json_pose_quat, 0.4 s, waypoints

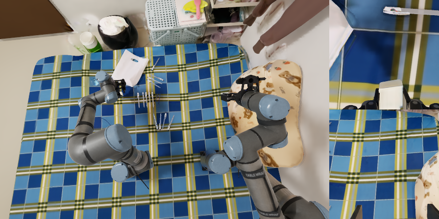R 373 -362 411, 46 0 -89, 1 -100 0, 88. L 566 349 57, -1 0 -100, -100 -9 1, 32. Camera 153 -23 1144, 23 2 -97, -8 -100 -4
{"right": {"position": [0.373, -0.362, 0.411], "rotation": [0.001, 0.972, 0.006, 0.236], "gripper": 0.088}, "left": {"position": [0.566, 0.349, 0.057], "rotation": [0.004, 0.740, -0.673, -0.001], "gripper": 0.032}}

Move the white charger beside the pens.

{"left": {"position": [0.550, 0.317, 0.004], "rotation": [0.003, 0.738, -0.675, 0.001], "gripper": 0.000}}
